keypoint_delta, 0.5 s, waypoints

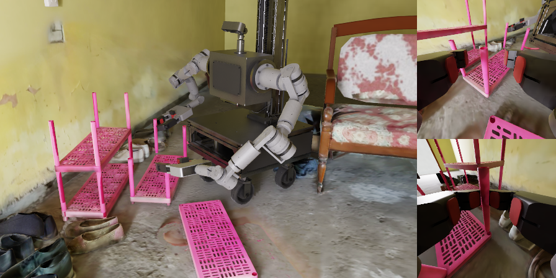R -364 793 2388, -69 28 -67, -68 6 73, 3. L -207 788 1775, -54 26 80, 84 9 54, 106. Camera 1042, 0 34 94, 100 0 0

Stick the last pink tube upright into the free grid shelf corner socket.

R499505501497501504503501497 L501503500497501497504503502
